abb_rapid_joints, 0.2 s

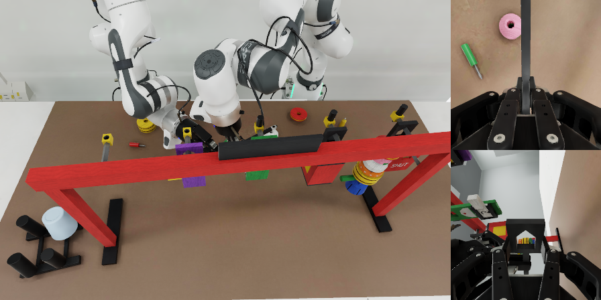R joints 16 9 10 -139 157 119 -71, 552 -32 169, 69 73 3, -8 12 -99, 46. L joints -57 33 20 -69 -4 89 29, 532 16 181, -9 21 -97, 90 44 1, 10. Camera 1047 -42 876, -58 3 -81, 3 100 2
T_ROB_R: MoveAbsJ [16.3,8.6,10.4,-139.2,156.9,118.6,-71.1], vmax, fine, tool0;
T_ROB_R: g_MoveTo 46.3;
T_ROB_L: MoveAbsJ [-56.5,32.7,20.0,-68.7,-4.1,88.9,29.1], vmax, fine, tool0;
T_ROB_L: g_MoveTo 10.3;

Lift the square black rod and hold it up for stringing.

T_ROB_R: MoveAbsJ [16.4,9.0,10.4,-138.8,157.6,118.7,-72.2], vmax, fine, tool0;
T_ROB_R: g_MoveTo 6.7;
T_ROB_L: MoveAbsJ [-56.7,32.4,20.0,-69.3,-4.3,89.1,29.2], vmax, fine, tool0;
T_ROB_L: g_MoveTo 0.0;
